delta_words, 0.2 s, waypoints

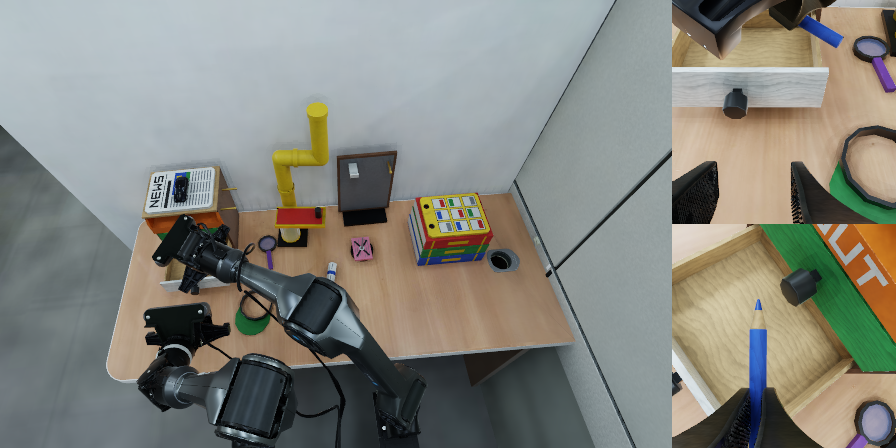R -319 787 425, -28 88 39, 49 -22 84, 8. L -323 814 301, -9 64 77, 99 0 11, 41. Camera 916, -2 83 55, 100 2 0

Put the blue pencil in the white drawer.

R left 20 up 6 away 4 tipaway 1 ccw 3 tipleft 1 close 7 L right 0 open 1
